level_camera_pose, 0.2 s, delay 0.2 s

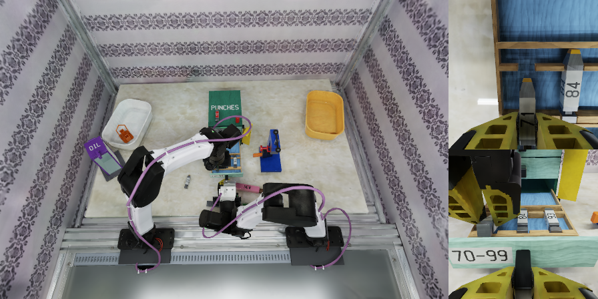R -8 894 358, -2 17 99, 100 0 2, 12. L -44 880 426, -1 98 18, 100 1 2, 12. Camera 957, -2 87 49, 100 2 0
R498724339498517599600500502012 L489720357499598518600501502012

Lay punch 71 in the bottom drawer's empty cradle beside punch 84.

R498724339499516599600500501000 L488721361500598518600500501000
